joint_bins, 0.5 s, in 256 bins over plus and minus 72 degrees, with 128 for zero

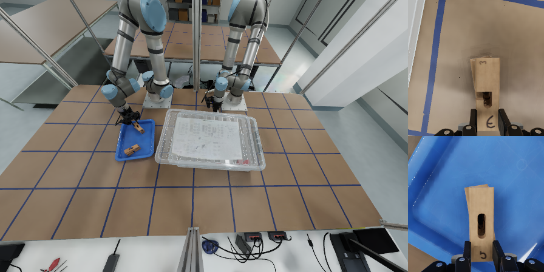R joints 51 -97 143 -137 -89 -82, 333 -472 59, 0 0 -100, 68 -73 0, 28. L joints -108 -77 -149 -44 90 60, 220 162 58, 0 0 -100, -98 -20 0, 28. Camera 870 7 819, -49 7 -87, 2 100 6

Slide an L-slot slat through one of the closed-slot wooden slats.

132 116 101 180 137 128 1 125 144 157 82 128 106 0
